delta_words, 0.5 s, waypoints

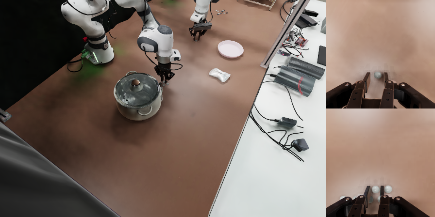R 11 836 756, 0 100 -1, 84 0 -55, 23. L 260 834 1181, 0 100 1, -99 1 -13, 32. Camera 855, 0 84 54, 100 0 0

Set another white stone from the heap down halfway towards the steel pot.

R right 43 up 65 away 75 tipaway 0 open 11 L right 39 up 61 away 75 tipnear 1 ccw 8 close 1
